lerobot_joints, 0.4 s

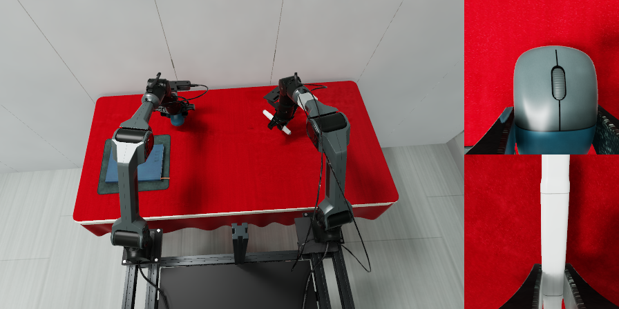R joints 11 126 -95 -1 66 -28, 410 -234 60, -3 -1 -100, 60 -80 -1, 16. L joints -12 134 -112 -3 62 -7, 508 189 62, 21 -1 -98, -7 -100 -1, 57. Camera -185 8 992, 46 -3 -89, -10 -100 -2
{"right_j1.pos": 11.3, "right_j2.pos": 125.6, "right_j3.pos": -95.0, "right_j4.pos": -0.9, "right_j5.pos": 66.3, "right_j6.pos": -27.8, "right_grip.pos": 16, "left_j1.pos": -12.0, "left_j2.pos": 134.3, "left_j3.pos": -112.3, "left_j4.pos": -3.2, "left_j5.pos": 62.3, "left_j6.pos": -6.7, "left_grip.pos": 57}

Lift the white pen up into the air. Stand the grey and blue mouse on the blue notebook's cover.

{"right_j1.pos": 11.2, "right_j2.pos": 125.4, "right_j3.pos": -95.4, "right_j4.pos": -0.5, "right_j5.pos": 66.8, "right_j6.pos": -28.4, "right_grip.pos": 10, "left_j1.pos": -11.9, "left_j2.pos": 133.6, "left_j3.pos": -112.2, "left_j4.pos": -3.2, "left_j5.pos": 62.5, "left_j6.pos": -6.8, "left_grip.pos": 50}
